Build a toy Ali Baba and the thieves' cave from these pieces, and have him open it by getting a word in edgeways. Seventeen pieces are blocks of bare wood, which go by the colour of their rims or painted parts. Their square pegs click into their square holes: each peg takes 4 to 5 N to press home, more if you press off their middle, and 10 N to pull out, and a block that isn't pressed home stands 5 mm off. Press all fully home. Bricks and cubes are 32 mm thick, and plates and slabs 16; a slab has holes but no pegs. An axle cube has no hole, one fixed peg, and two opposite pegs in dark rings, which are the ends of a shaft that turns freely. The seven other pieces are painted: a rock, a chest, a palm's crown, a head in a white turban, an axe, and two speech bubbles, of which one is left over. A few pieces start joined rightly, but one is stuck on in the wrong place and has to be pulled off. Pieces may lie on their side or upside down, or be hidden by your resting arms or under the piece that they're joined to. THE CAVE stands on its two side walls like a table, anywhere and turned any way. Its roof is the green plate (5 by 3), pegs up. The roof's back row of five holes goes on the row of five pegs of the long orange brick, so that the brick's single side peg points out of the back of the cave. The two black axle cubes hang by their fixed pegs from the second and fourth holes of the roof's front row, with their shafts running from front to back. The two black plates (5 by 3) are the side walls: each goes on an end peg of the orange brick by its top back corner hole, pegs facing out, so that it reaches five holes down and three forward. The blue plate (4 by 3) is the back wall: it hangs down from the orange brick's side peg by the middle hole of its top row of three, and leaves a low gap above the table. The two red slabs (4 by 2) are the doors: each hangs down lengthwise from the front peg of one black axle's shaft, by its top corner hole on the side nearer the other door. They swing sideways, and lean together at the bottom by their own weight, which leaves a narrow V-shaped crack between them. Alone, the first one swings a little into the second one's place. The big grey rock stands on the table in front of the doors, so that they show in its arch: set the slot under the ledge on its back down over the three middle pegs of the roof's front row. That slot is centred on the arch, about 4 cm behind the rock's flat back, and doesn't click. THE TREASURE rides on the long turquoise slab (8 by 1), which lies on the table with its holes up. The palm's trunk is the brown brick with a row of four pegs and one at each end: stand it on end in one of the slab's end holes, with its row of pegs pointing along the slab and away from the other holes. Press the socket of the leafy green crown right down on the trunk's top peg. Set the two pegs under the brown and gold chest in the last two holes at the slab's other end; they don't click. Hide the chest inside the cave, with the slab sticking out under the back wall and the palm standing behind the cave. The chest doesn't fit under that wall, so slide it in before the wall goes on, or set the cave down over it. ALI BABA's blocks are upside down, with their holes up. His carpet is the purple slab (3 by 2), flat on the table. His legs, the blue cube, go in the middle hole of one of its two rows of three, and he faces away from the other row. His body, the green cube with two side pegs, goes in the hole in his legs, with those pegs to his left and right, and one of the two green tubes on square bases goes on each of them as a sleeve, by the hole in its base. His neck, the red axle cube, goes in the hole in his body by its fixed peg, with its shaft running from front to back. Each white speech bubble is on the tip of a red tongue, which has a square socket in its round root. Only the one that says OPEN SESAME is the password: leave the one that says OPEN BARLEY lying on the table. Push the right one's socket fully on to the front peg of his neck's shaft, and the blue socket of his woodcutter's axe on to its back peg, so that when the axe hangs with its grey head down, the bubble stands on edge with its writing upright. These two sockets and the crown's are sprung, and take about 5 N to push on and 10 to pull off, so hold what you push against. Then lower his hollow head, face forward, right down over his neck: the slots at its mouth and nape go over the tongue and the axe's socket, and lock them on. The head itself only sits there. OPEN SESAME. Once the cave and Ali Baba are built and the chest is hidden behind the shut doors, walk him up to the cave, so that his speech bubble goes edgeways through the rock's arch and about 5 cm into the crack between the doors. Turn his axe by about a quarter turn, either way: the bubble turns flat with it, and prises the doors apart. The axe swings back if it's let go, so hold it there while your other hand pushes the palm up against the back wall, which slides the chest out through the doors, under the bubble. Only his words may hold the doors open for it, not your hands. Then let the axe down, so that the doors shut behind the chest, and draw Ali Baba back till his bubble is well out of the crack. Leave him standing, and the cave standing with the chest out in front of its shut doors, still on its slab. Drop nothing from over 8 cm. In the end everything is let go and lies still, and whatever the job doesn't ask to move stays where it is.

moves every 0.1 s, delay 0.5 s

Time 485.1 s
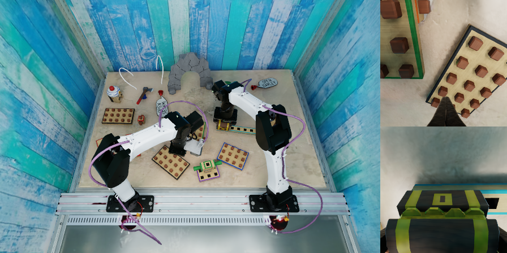C560 R535726381499600497599500483060 L482715342493600507479505402000

R498496503507499499490
R498495503507498499490
R498494503506498499490
R498494503506499499490
R498494503506499499490
R498494503506499499490
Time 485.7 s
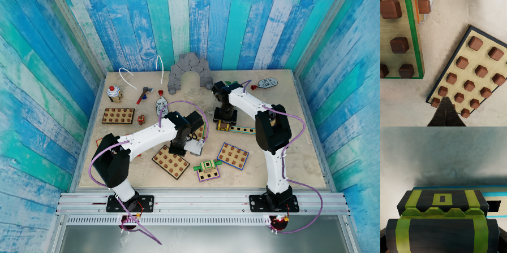C560 R535728381499600497598500483060 L482715342493600507479505402000

R498494503506499499490
R498494503506499499490
R498494503506499499490
R498494503505499499490
R499493503505499500490
R499493503505499500490
R499493503505499500490
R499493503505499500490
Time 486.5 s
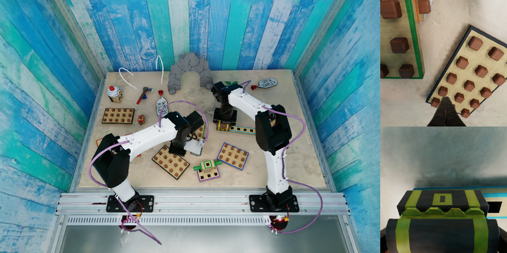C560 R535728380501600499599499483060 L482715342493600507479505402000

R499492503505499500490
R499492503505499500490
R499492503504499500490
R499492503504499500490
R499492503504499500490
R499492503504499500490
R499492503504499500490
R499492503504499500490
R499493503504499500490
R499495502503499500490
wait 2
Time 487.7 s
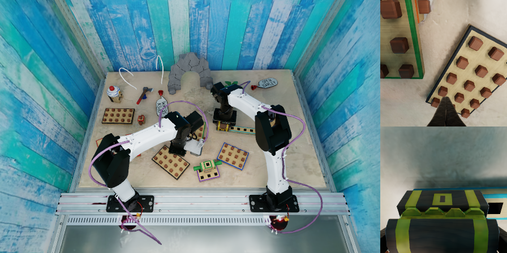C560 R535728381501600500599499483060 L482715342493600507479505402000

R501502499
hold
hold
hold
hold
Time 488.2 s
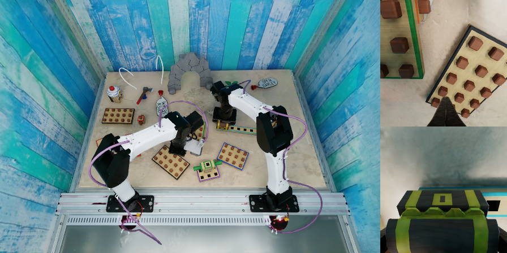C560 R535726381501600503599500484060 L482715342493600507479505402000

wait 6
R501501500
R501501499500500501490
hold
hold
R500498502
R500497501
R500498501
hold
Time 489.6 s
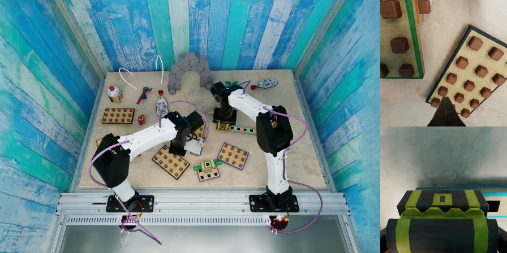C560 R535727381501600503599499484060 L482715342493600507479505402000

hold
hold
R501501500
R501502500
R501504500
